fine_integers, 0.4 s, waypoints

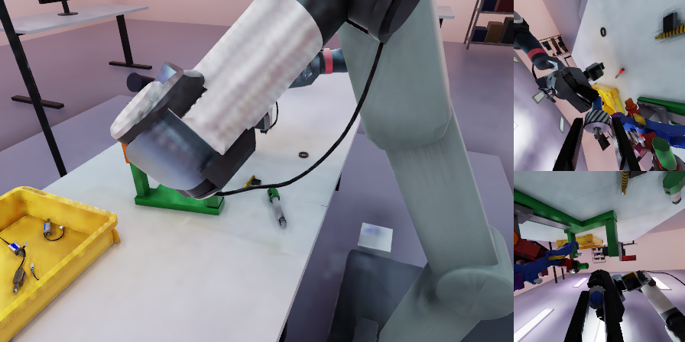R 286 -66 181, 22 94 -26, -96 26 14, 16. L 298 -27 201, -1 -90 -44, 39 40 -83, 36. Camera -87 676 538, 33 -77 -54, -92 -39 -1
28574,-6603,18093,-11142,16237,10149,1559,29839,-2747,20146,5006,24503,-15359,3588

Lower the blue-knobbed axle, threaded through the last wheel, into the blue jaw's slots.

28585,-6557,18175,-11139,16217,10164,0,29811,-2753,20142,4965,24530,-15442,4540
